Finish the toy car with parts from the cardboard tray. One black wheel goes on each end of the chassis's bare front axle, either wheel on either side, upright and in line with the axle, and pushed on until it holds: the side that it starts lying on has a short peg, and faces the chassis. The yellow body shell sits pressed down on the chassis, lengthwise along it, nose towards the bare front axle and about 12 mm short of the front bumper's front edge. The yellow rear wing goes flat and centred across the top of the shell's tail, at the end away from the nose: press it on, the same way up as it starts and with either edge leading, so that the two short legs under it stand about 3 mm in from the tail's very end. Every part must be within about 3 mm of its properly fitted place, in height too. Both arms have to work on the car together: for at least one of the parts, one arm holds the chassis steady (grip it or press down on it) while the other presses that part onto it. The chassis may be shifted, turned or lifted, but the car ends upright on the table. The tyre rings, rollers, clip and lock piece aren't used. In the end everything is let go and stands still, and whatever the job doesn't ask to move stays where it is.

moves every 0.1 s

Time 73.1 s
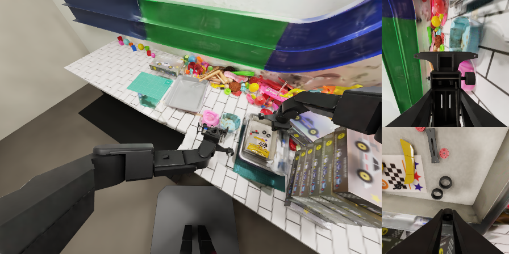C560 R615648335514599494530501595013e618545290 L532633324543531585492595469035e439590282

R439454505498495507490
R427465499496493507490
R425467497496493506490
R425465501496493506490
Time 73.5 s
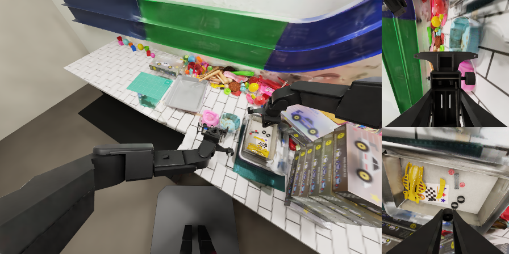C560 R592636333510598485527511596013e618540291 L532633324542531585492595469035e439590282

R423464500496493507490
R427465499496494506490
R429466496496493505490
R430466496496493504490
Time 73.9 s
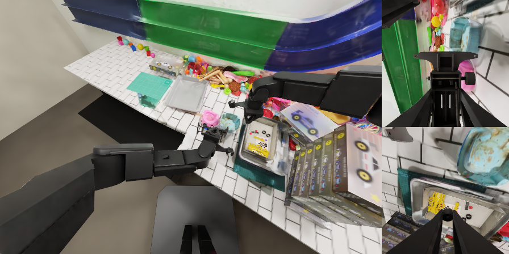C560 R566625331506597477523521595013e610538298 L532633324542531585492595469035e439590282

R429466495495493505490
R435471494496494505490e465479525
R442476494497495504490e464476524
R464492492498494500490
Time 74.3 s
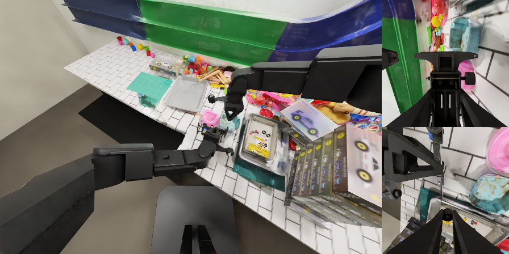C560 R543617330502596471518528594013e598533306 L532633324542531585492595469035e439590282

R475508490499496502490
R489516488
R497516490e491499504
R499506496e493492504
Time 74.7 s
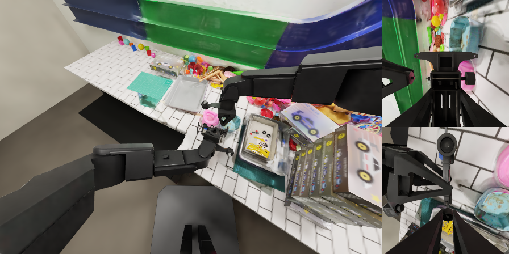C560 R539623325502595469516530594013e594535308 L532633324543531585492595469035e439590282

R501497502
R497491506
R497492505
R497493504
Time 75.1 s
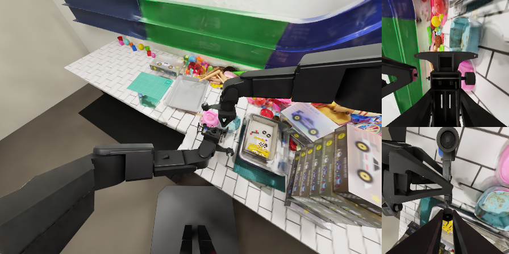C560 R539624325503595469515530594013e593534308 L532633324543531585492595469035e439590282

R497493504
R498494503
R498497501
R498498500
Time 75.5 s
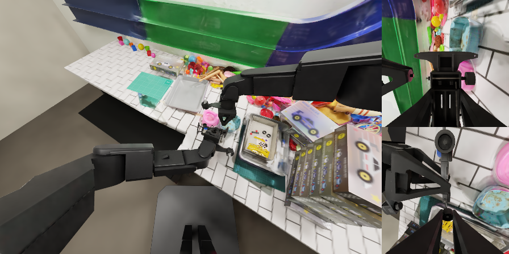C560 R539622326503595470515529594013e593533308 L532633324543531585492595469035e439590282

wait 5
R499501497
R499503496
R499506494500499500490
R498510493
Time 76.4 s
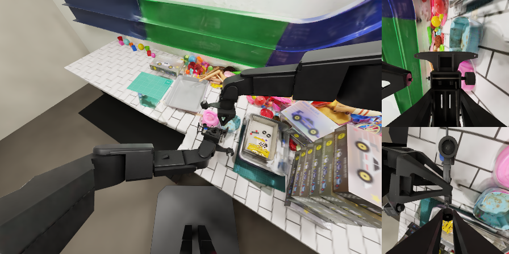C560 R537622326501596471515529595013e593533308 L532633324543531585492595469035e439590282

R499513492e495503502
R501516491e494505502
R503517491499498498490
R500516493
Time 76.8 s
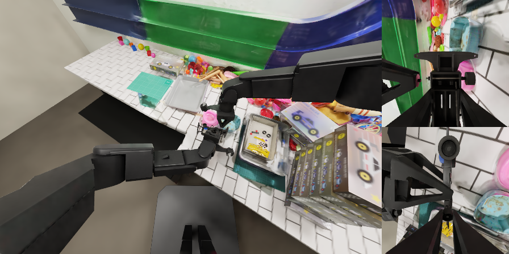C560 R537625325501596472515528595013e592534309 L532634324542531585492595469035e439590282

R500519492
R499521490
R501518492 L502500500
R501517493 L503498499
